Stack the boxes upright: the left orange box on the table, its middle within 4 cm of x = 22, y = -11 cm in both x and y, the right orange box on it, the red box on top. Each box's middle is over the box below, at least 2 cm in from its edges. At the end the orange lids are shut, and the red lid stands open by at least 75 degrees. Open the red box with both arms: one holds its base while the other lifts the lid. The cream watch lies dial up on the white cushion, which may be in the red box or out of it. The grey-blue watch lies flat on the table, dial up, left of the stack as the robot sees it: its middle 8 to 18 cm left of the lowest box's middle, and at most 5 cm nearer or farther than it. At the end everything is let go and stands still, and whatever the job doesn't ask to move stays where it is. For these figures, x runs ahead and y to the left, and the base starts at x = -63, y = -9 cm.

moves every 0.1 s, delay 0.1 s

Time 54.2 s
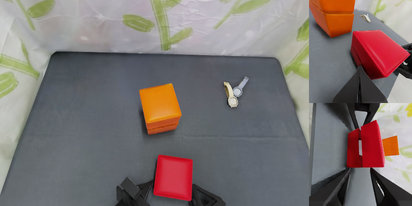C568 R526632236447540575507414550053e634556144 L501633241564549559576470442000e400581125 E500536

R492486505501498502510 L511498492498502498500
R492486505501498502514 L510498492498502498500
R492487505501498502510 L510498492498503498500
R492487504501498502514 L510498491498503498500
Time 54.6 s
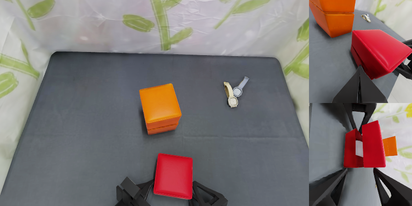C568 R526630237447540575506414550070e635555145 L501633241564549559576470442000e400581125 E500536

R492487504501498502510 L510498491498502498500
R492487505500498502514 L510499491498502498500
R493487504500498502510 L510499491498503498500
R499489502501498502506 L504499493498503498500
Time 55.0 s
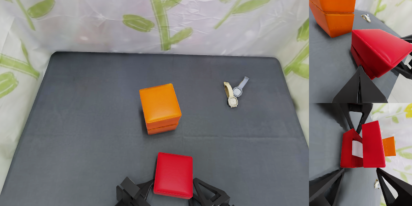C568 R526629238447540574505414550086e636554145 L501633241564549560576471442000e400581125 E500536

R504490500 L499498494498503498500
R505492499 L497499495498502498500
R506493498 L494499497
R507495498 L493498499
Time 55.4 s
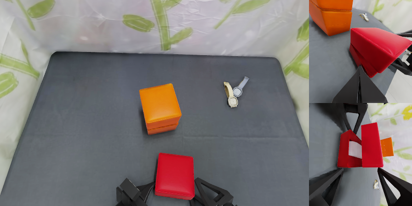C568 R527627237444539574505413550089e637552146 L501633239567548557574468441000e399581125 E500536

R507495498 L492497501
R509496499 L491497502
R510497500 L492497502
R509497499 L492497501
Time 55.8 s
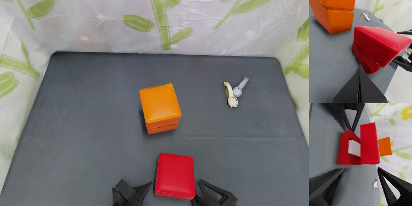C568 R529626236444538574506413549089e639550146 L498634239567549556574468441000e397580125 E500536

R506497499 L495497501
R503497500 L498497500e502499497
R501496501 L500497500e504499497
R500496502 L501498500
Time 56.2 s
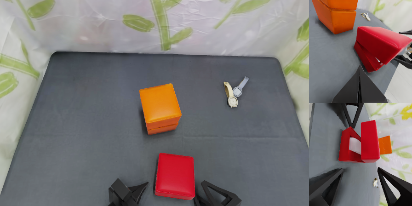C568 R531626236444538573505413550089e640549145 L496633239567549556574467441000e396579124 E500536

R501497502 L503497500
R501497501 L502497501
R501498501 L501497501
L501497501
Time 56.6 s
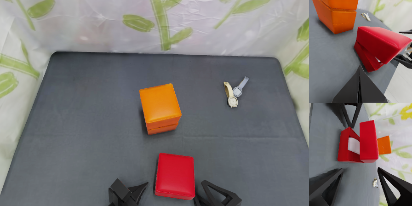C568 R531626236444538574506413549089e640549145 L496633239567549556574467441000e396579123 E500536

L500498501
L500498500
L500498500
L500498501
L500498501
hold
hold
R500498500
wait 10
R499499499500500500489 L501494497502500499500
R497499497499500500489 L501490495505501498500
R496499496500500500478 L502487492507501497500
R495500495500500500485 L501487490508501496500
R496501495500500500477 L503489489507501497500
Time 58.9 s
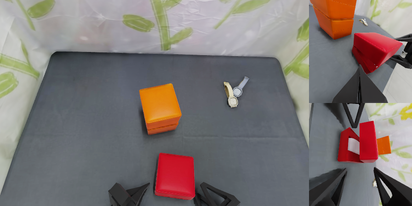C568 R531626236444538574506413549066e640549145 L497629238569542560572469438000e396578122 E500536

R496500495500500500485 L505490489506501498500
R494500494500500500477 L509493493503501498500
R494501493499500500486 L511498495
R493500494499500501478 L511501498
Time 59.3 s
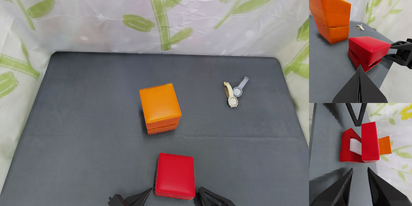C568 R530626235444538574506413549034e640549145 L499626236570535562571471436000e396577120 E500536

R493500494500500501485 L513501498
R491500495500500500478 L509502500
R489501495500500500487 L505504501
R485501500 L502505500
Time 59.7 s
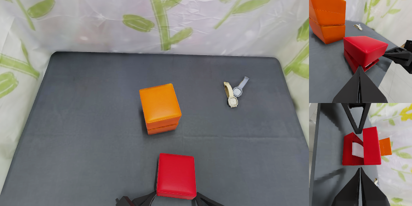C568 R528627233444538574506413549001e638551144 L503627235571535561570471435000e398579120 E500536

R483501503 L501506499
R482500504 L501503500
R483498506
R488493508497503505500
